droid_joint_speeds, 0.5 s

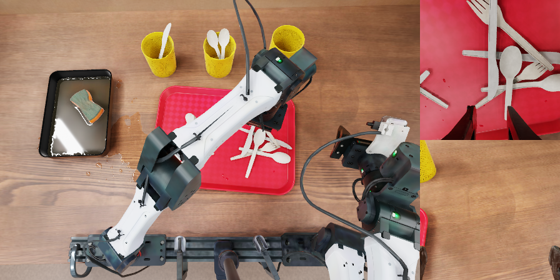R joints -20 38 24 -19 -6 -4, 251 -323 164, 82 -20 -54, -24 -97 0, 95. L joints -49 134 130 -87 -3 -28, 302 -86 127, 2 2 -100, -36 -93 -3, 26. Camera 55 30 790, 29 0 -96, -2 -100 -1

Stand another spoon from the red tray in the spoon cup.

[0.00, 0.00, 0.00, 0.00, 0.00, 0.00, 0.00, -0.04, 0.05, -0.04, 0.00, 0.06, -0.04, 0.74]
